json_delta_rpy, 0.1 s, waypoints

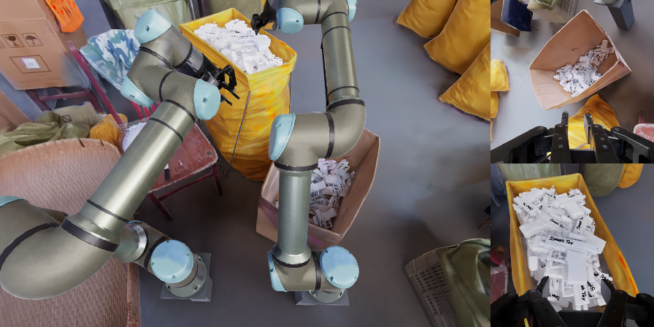R 828 -24 881, 50 21 -84, 38 -92 0, 72. L 429 82 879, 23 -51 -83, -43 71 -56, 24. Camera -189 7 1419, 57 3 -82, 4 -100 -2

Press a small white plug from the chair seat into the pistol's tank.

{"done": true}
